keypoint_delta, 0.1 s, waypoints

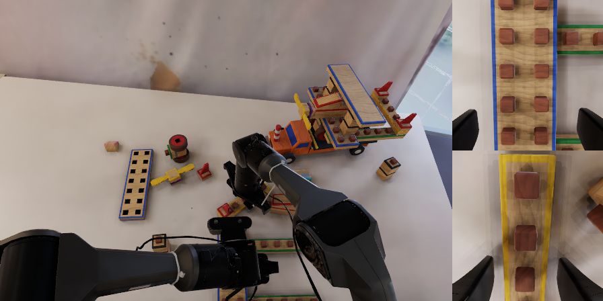R 50 716 384, 0 100 0, 59 0 -81, 49. L 16 660 189, -1 97 24, 100 0 2, 81. Camera 733, 0 79 61, 100 0 0

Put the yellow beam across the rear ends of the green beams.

R503500500528499461471499540 L501500501445501497550501499
